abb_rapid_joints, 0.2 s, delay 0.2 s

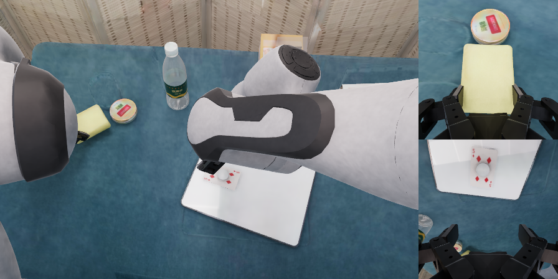R joints -21 12 52 -136 27 155 57, 462 62 156, 4 41 -91, -99 11 1, 85. L joints -6 31 30 -122 -74 136 84, 555 412 40, 34 -37 -87, -75 -66 -1, 62. Camera 90 18 832, 50 5 -86, 10 -99 0
T_ROB_R: MoveAbsJ [-21.3,11.7,51.8,-136.3,26.7,155.1,56.8], vmax, fine, tool0;
T_ROB_R: g_MoveTo 85.0;
T_ROB_L: MoveAbsJ [-6.3,31.4,29.6,-122.3,-74.2,136.2,84.4], vmax, fine, tool0;
T_ROB_L: g_MoveTo 61.9;

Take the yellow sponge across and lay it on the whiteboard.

T_ROB_R: g_MoveTo 84.6;
T_ROB_L: MoveAbsJ [-10.1,23.3,31.1,-127.5,-66.8,136.0,81.8], vmax, fine, tool0;
T_ROB_L: g_MoveTo 21.8;
